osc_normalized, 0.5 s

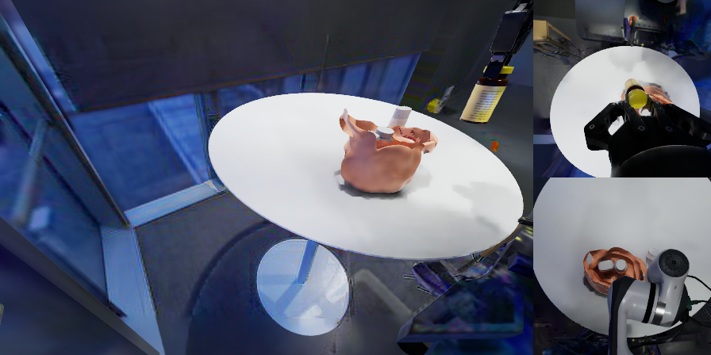R 430 -127 253, -14 6 -99, -7 100 7, 40. Camera 293 508 342, 64 -44 -63, -54 -84 3

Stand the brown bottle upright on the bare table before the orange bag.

[-0.214, -0.182, -0.554, -0.022, -0.118, 0.299, 0.99]
